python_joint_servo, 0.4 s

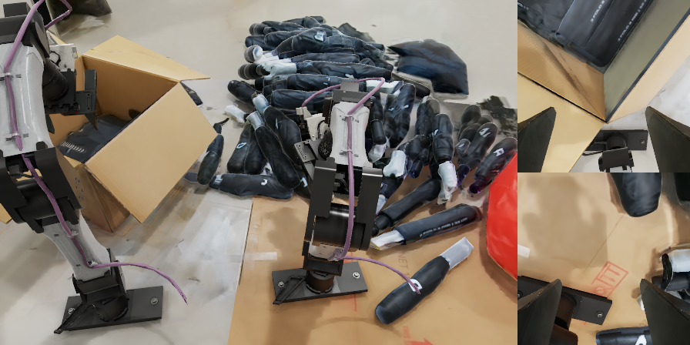R joints -19 62 58 -71 -13 -35, 178 -272 154, 31 13 -94, 30 -95 -3, 76. L joints 12 85 111 -88 6 10, 271 273 312, 48 -1 -88, 0 -100 2, 87. Camera -421 -35 802, 71 -9 -70, -13 -99 0
right.servo_j([-0.338, 1.091, 1.012, -1.233, -0.229, -0.608])
right.gripper.move(0.076)
left.servo_j([0.203, 1.478, 1.940, -1.537, 0.108, 0.168])
left.gripper.move(0.087)

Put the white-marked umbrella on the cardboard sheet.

right.servo_j([0.227, 1.366, 1.211, -1.157, -0.170, -0.609])
